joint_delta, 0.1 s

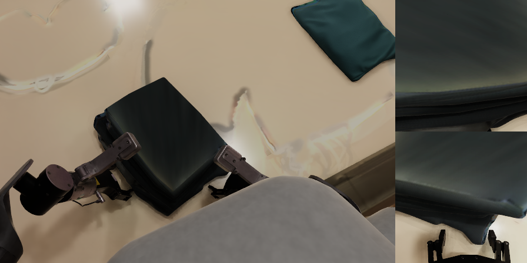R joints -47 14 -13 -120 -6 29 8, 232 -120 24, 59 32 -74, 47 -88 0, 70. L joints -42 47 79 -96 -20 36 -35, 342 108 22, 6 -41 -91, -99 -14 -1, 71. Camera 107 14 908, 28 -14 -95, -46 -89 0

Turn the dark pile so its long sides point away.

R500498498498499501500501 L501500500500494499504500
